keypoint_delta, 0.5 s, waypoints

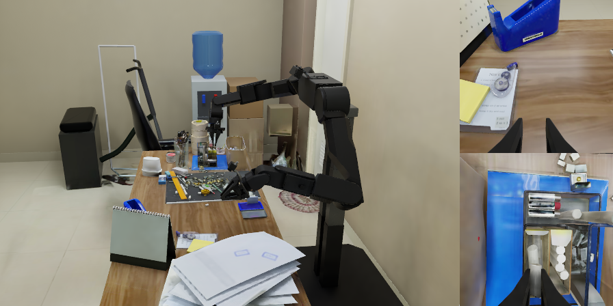R -84 722 2116, -5 93 -37, -99 -10 -10, 9. L -23 689 1410, -86 50 -5, -6 -1 100, 20. Camera 824, 0 34 94, 100 0 0

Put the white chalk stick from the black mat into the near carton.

R499505502494500503509501505 L500500500499500504500500495
